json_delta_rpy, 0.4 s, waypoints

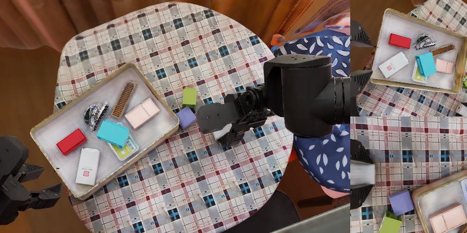R 320 -124 18, 1 25 -97, 100 -4 0, 37. L 320 269 136, 17 -30 -94, -87 -50 0, 44. Camera 155 52 970, 24 -8 -97, -34 -94 0

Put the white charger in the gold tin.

{"right": {"position": {"x": 2.0, "y": 1.4, "z": 3.6}, "rotation": {"roll": 0.1, "pitch": -0.1, "yaw": 0.0}, "grip": 0.00}, "left": {"position": {"x": -0.1, "y": -0.1, "z": 0.0}, "grip": 0.41}}
